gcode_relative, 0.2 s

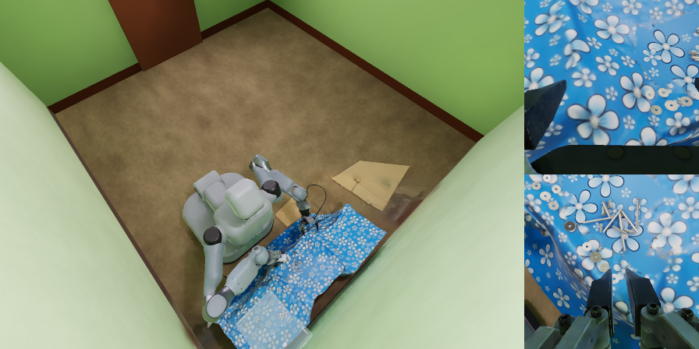R 301 39 150, 29 39 -88, 80 -60 0, 12. L 295 320 108, 77 -26 -59, -29 -96 4, 101. Camera 440 -253 1860, -36 31 -88, 66 76 0

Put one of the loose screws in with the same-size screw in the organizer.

T1 G91 G1 X-2.2 Y5.1 Z-1.6 A-0.3 B0.0 C0.7 S11.6
